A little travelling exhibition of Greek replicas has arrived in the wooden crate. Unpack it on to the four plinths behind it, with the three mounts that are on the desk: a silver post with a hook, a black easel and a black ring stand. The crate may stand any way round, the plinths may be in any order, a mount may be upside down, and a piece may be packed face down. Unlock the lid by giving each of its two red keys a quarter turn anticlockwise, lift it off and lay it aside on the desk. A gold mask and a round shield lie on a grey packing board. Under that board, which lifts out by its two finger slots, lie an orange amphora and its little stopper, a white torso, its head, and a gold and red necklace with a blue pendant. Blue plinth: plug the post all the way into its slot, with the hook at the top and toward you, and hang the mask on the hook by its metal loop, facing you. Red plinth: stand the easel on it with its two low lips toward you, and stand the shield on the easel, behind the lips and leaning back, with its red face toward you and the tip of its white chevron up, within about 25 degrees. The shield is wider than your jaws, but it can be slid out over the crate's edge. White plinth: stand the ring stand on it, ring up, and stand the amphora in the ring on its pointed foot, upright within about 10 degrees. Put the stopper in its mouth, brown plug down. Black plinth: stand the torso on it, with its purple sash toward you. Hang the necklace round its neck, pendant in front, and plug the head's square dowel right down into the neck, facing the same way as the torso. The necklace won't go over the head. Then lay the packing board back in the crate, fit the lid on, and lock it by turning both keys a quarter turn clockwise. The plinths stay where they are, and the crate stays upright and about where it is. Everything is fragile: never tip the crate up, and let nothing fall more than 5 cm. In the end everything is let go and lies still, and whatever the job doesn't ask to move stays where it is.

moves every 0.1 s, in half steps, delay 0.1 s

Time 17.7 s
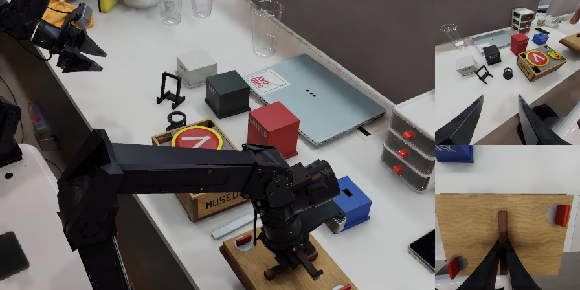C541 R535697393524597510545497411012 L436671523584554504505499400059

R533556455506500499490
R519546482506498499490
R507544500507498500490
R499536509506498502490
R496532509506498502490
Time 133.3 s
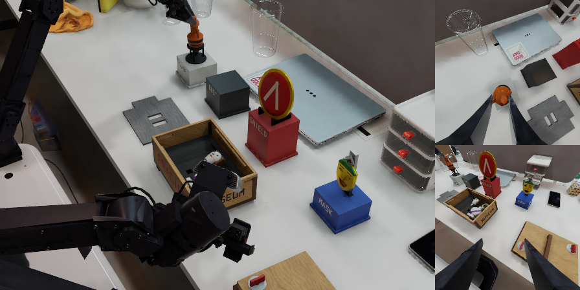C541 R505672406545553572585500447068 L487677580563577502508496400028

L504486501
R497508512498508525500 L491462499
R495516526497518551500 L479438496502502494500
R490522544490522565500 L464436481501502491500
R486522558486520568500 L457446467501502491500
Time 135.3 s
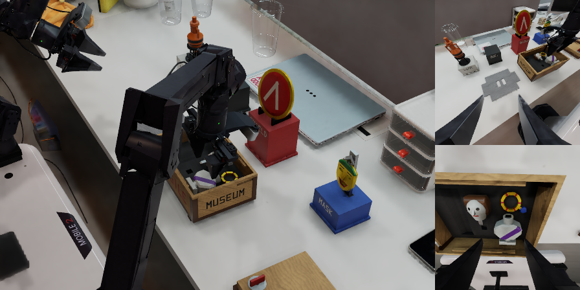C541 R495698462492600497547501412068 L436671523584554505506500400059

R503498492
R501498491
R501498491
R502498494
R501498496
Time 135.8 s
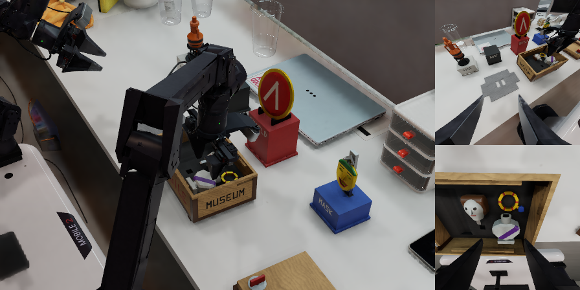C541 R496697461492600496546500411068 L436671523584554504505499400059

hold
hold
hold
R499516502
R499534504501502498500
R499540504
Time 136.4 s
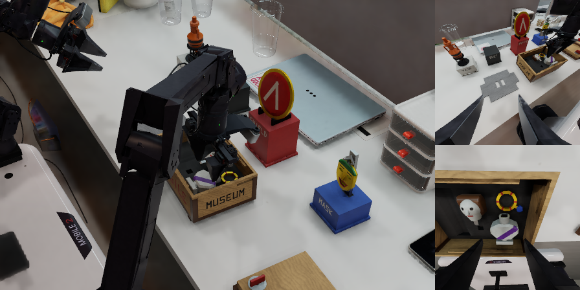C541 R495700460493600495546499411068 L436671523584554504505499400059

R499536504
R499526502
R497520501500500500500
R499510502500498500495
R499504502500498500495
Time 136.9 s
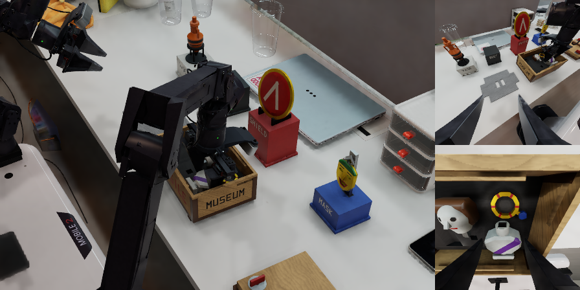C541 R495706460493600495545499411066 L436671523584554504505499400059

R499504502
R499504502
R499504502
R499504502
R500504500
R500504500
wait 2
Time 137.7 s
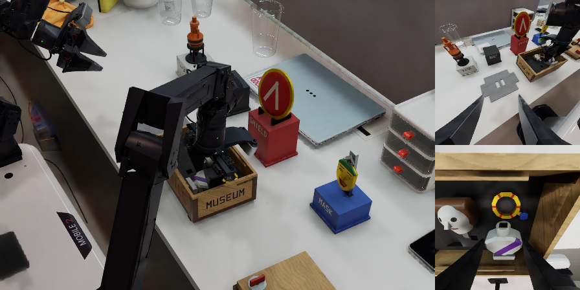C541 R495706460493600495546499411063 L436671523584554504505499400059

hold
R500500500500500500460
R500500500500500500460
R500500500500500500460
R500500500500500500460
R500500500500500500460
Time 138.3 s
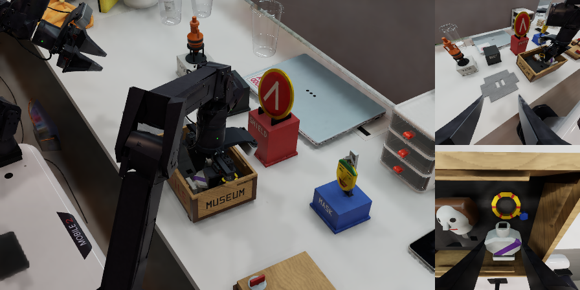C541 R495706460493600495546499411056 L436671523584554504505499400059

R498484496
R497468491496500502490
R497450491
R496442492
R498440499500502500490
R501436506503502499490
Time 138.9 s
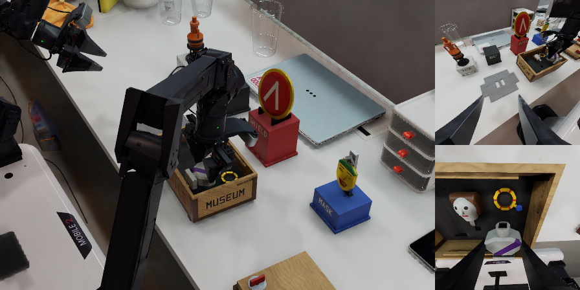C541 R495697460493600494546498411056 L436671523584554504505499400059

R501458503
R498486496
R496498495
hold
hold
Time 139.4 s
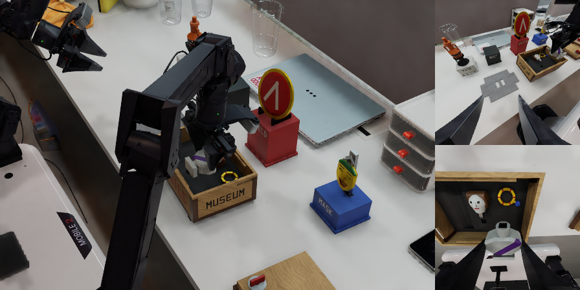C541 R495692460493600495546499411056 L436671523584554504505499400059

hold
R514478533517500475490
R529456568531498451490
R533438606543496435490
R532434622546494435490
R531438638547494433490
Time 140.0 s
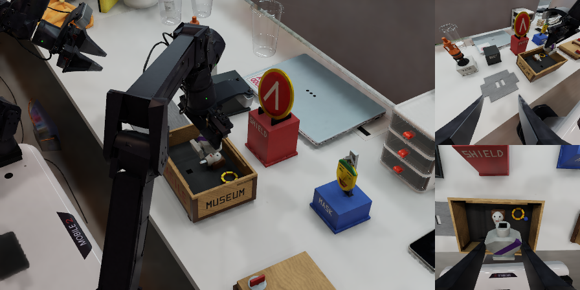C541 R498684476525595516550501413056 L436671523584554504505499400059

R531440645549496434490
R530454650546496435490
R528460649545496436490
R527466640543496440490
R525470632540498443490
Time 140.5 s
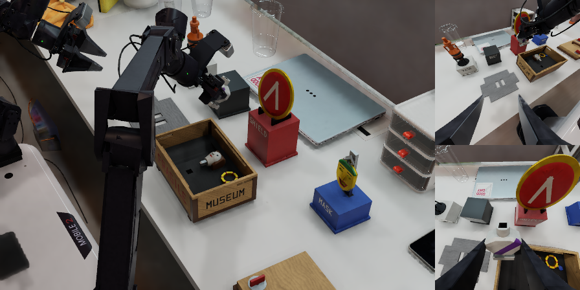C541 R503678510562563546557504418056 L436671523584554504505499400059

R524476619538498446490
R521482610536498450490
R519494602533498455490
R516504595532500456490
R513514578529500464490
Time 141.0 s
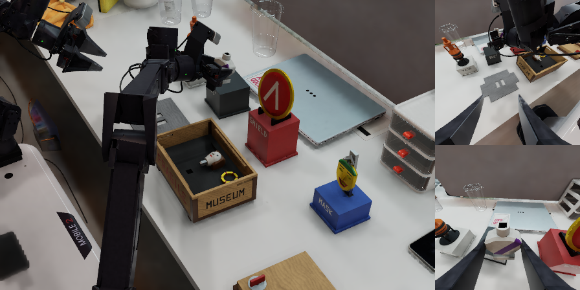C541 R506683536576526559562500421056 L436671523584554504505499400059

R509516566524500471490
R508510539519500482490
R506510516512502489490
R504504505511502495490
R504502501508502498490
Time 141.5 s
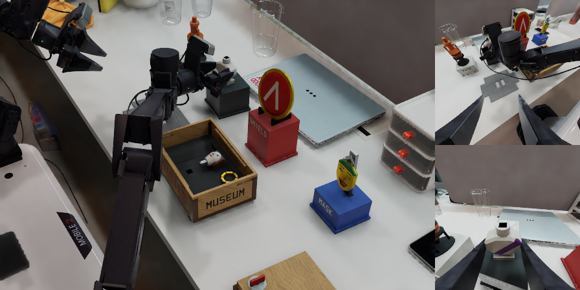C541 R507692545578511562562499422056 L436671523584554504505499400059

R503498499
R503498499
R503498499
R503496499
R503496499
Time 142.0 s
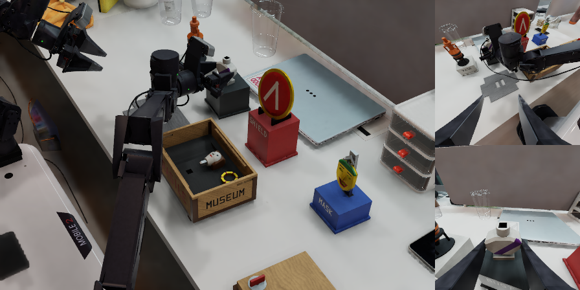C541 R507692545578510562562500422056 L436671523584554504505499400059

R503498499
R503496499
R503498499
R503498499
hold
hold
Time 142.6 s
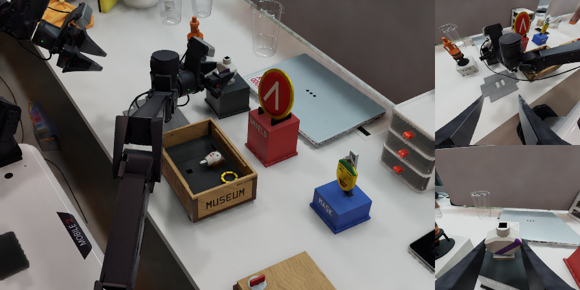C541 R508692545578510562562500422056 L436671523584554504505499400059

hold
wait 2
R500498500501500498514
R500498500501500498511
R500498500500500500508
hold
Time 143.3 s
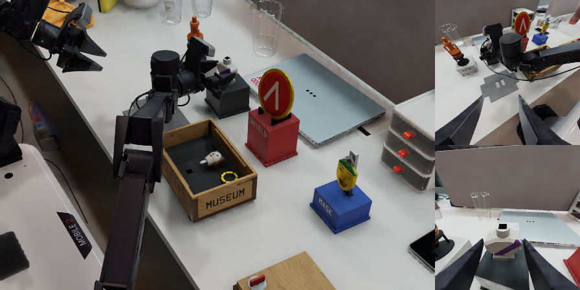C541 R508692545578508562562501421065 L436671523584554504505499400059

hold
hold
R481488485
R462474470
R454464465498496503500
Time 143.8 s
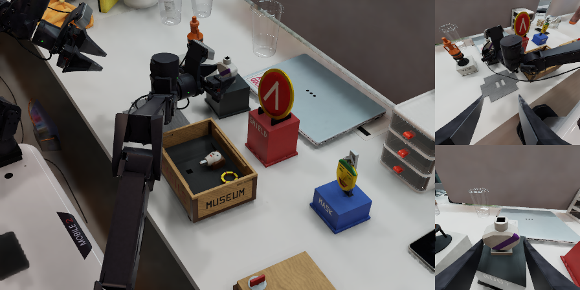C541 R506694542578512561562496421065 L436671523584554504505499400059

R456460468496492507500
R471482457479486513500
R478506447464480517500
R479504416453474524500
R479496390445470528500
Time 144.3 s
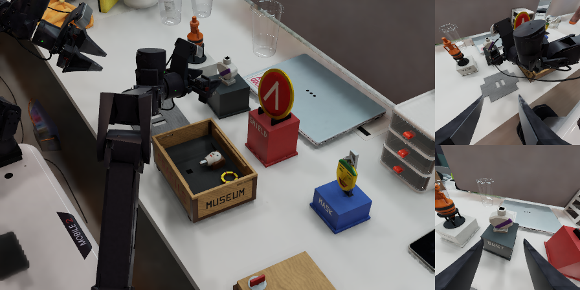C541 R497690529568533565572488431065 L436671523584554504505499400059

R485494375441468531485
R491500369440466532485
R497514364436466532478
R502518360434466531485
R508524361434466531479
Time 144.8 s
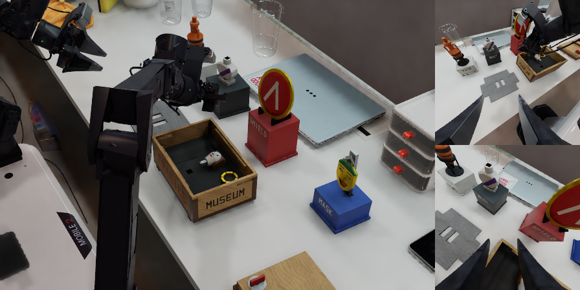C541 R498688498540575553589482458038 L436671523584554504505499400059

R512526364436466532485
R514532377438468531487
R516536386441468531493
R511544411446470527500
R504548428451474527500
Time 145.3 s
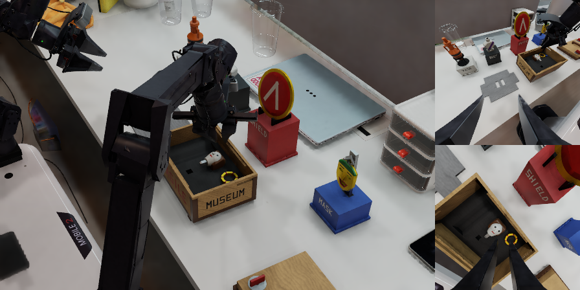C541 R505694472513598518598490485018 L436671523584554504505499400059

R497540455462480521500
R494532469472484517500
R493516486485490512500
R492506490493496507500
R491500492
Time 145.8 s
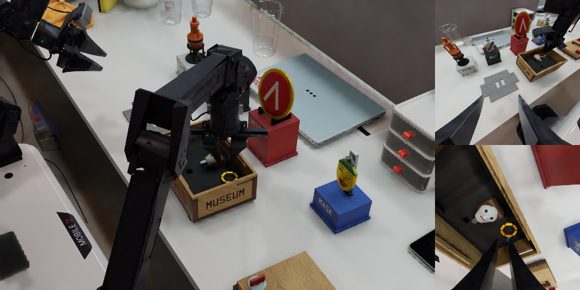C541 R506700467503600501600497496018 L436671523584554504505499400059

R492502494
R492502494
R492500494
R493500496
R495502497
hold
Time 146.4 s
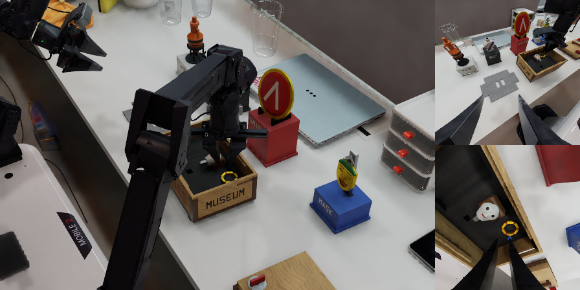C541 R505700466501600500600499496018 L436671523584554504505499400059

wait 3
R502520504503500499500
R503538507504502498500
R503542507
R504534505503502499500
R503524502
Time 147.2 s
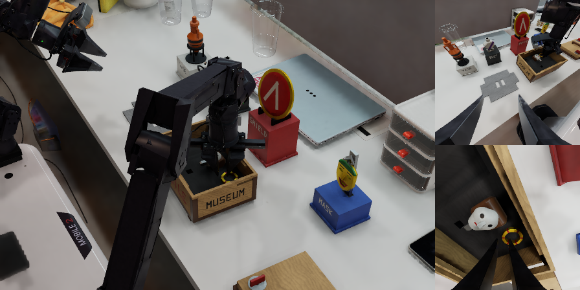C541 R504708466501600500600499496018 L436671523584554504505499400059

R502520501
R503512499
R503504502
R503502502
R503502502
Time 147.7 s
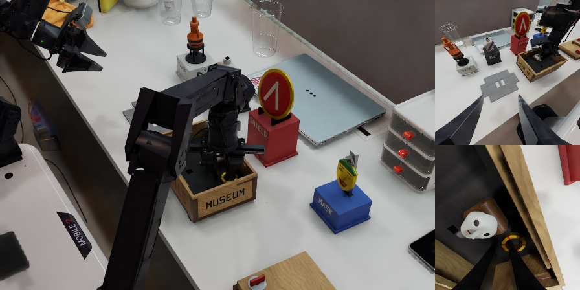C541 R504710466501600500600499496018 L436671523584554504505499400059

R503502502
R503502502500502500494
R503502502500502500494
hold
hold
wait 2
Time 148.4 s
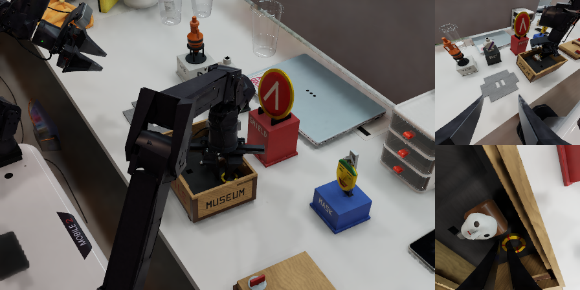C541 R504710466500600500600500496013 L436671523584554504505499400059

R501502498498500499487
R501502498498500499487
R501502498498500499494
R501500498498500499494
R501502498498500499494
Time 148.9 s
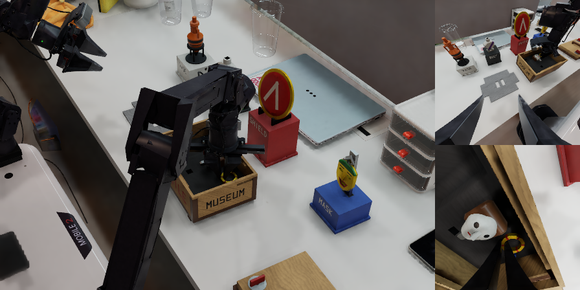C541 R504710466500600500600500496007 L436671523584554504505499400059

R497484493
R495466489494500501494
R494448487
R492440490
R495436497501500503494
R498426506504500501494
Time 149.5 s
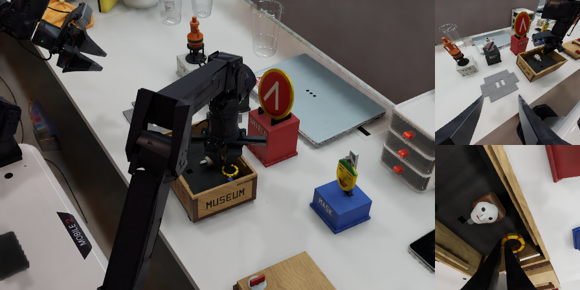C541 R505700465501600498600499495007 L436671523584554504505499400059

R497452505
R492484497
R492498494
R494494498
R494494498
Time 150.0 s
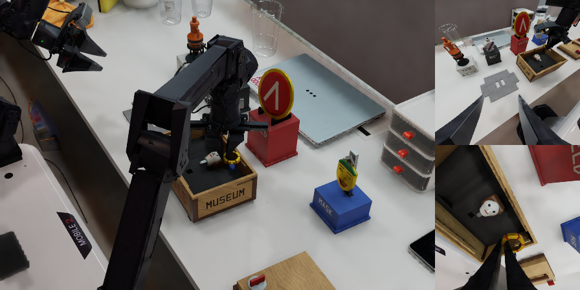C541 R505695466502600499600498495007 L436671523584554504505499400059

R494494498
R494494501
R494494501
R497496501
hold
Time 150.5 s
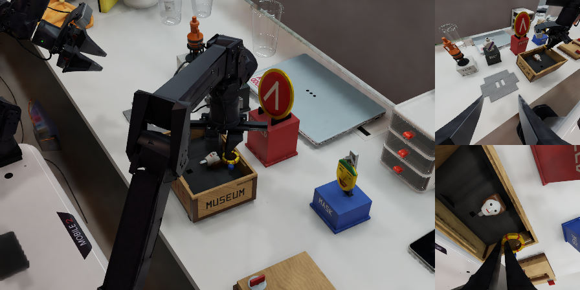C541 R505695466501600499600499495007 L436671523584554504505499400059

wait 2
R493480510511528502494 L527494511525502495500
R486462522520554506494 L555488522547506491500
R481450536526570508494 L574482508555506482485
R478448543529574507494 L581480487553508475485
R475450548531576508494 L577476460544508467478
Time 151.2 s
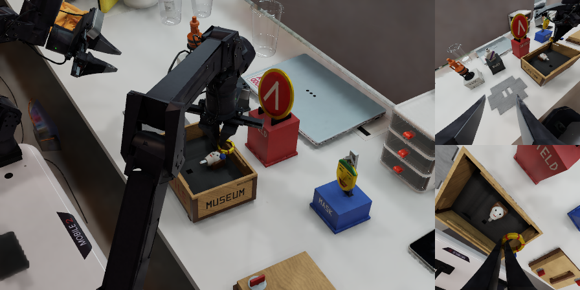C541 R501687471500599513591506459007 L448671520589544510497527404046

R474452553531576508494 L572468450535506461486
R473458554531576508494 L563464441525506459486
R472460556529576507494 L557460437517504456492
R475460555529576507494 L548468438509504461500
R478460555529578507494 L543474442504504464500
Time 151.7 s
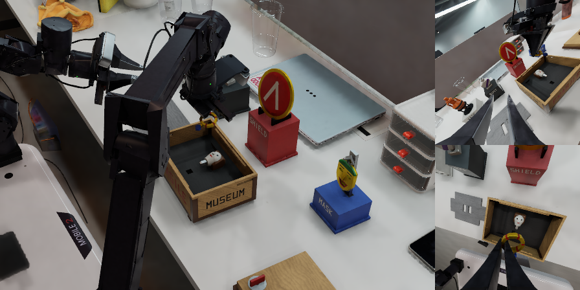C541 R493677482507594533554524419007 L463668503598517505497546411025

R479460556530576506494 L535488454501502474500
R478462555530574506494 L528498461499502483500
R481468550528566504494 L516494484498498489500
R485476548524558504494 L506490499497496493500
R492484538518544502494 L501488506498496496500
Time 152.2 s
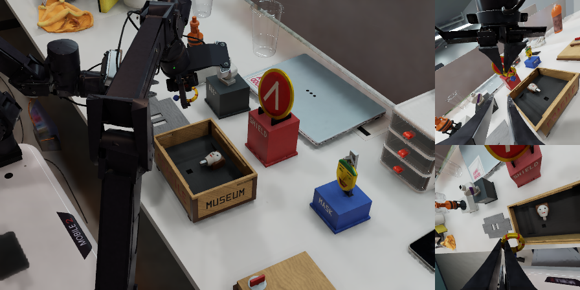C541 R485668494522587544507544410007 L469669494600507501498547412025

R496488528513532502494 L501494506
R502494516507520500494 L501494506
R507500507502510497494 L499494504
R508502503501504496494 L501494503
R508502506 L501496503
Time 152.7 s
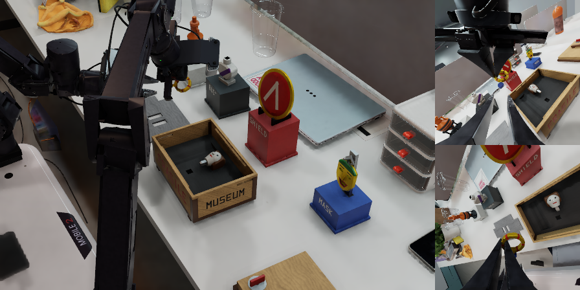C541 R484666497526585546494549413007 L469668495600506502499546411025

R508502506 L501498503
R507502504
R507502504
R504502505
R502502501
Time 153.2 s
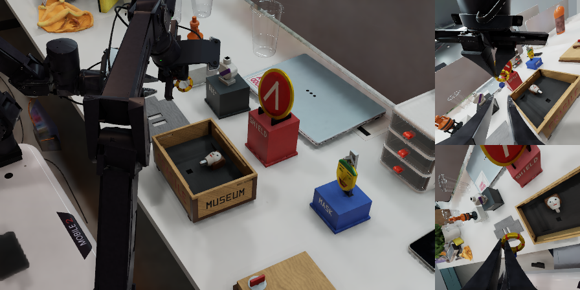C541 R484666498528584546494549413007 L469668495600506502499546411025

hold
hold
hold
hold
L517498499501498498500
L536496497
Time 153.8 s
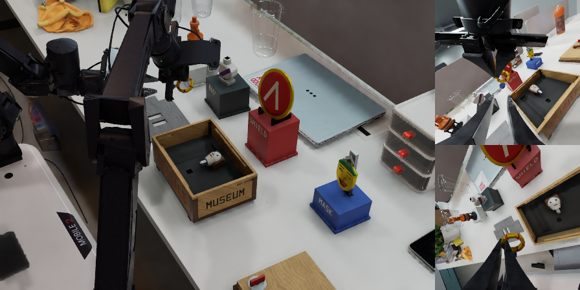C541 R485667498528585545494549413007 L470668495600507503499546411025

L537494498
L533494501499498497500
L525498502
L519500503
L510500499
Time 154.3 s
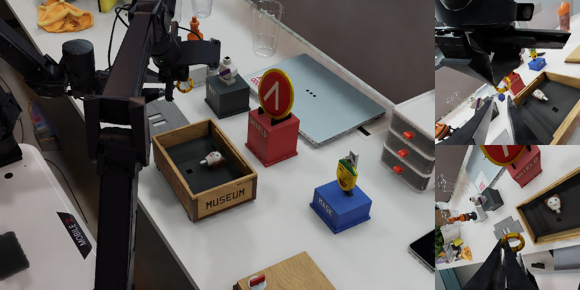C541 R485667498528585545494549413006 L478668495600506504501546411025

L504498498
hold
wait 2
L498498499500500500493
L498498499502500501493
L500500500
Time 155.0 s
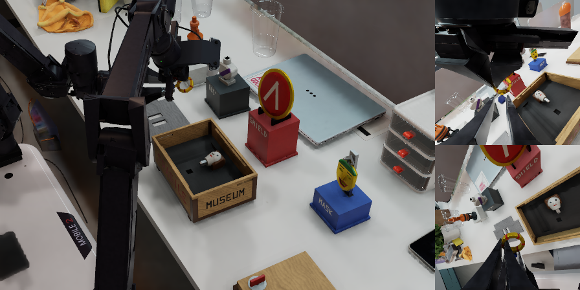C541 R485667498528584546494549413006 L478668495600506504501546411019

hold
hold
hold
L500502500500500500482
L500500500500500500482
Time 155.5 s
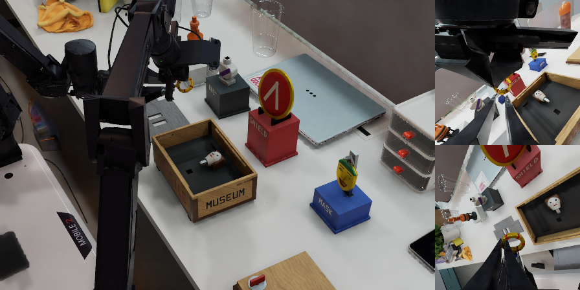C541 R485667498528584546494549413006 L478668495600506504501546411011

L499498502500500500490
L499500502500500500490
L500500500500500500490
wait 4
R500502500499500502514
R500500500499500502512
R500500500500500500508
R499502504
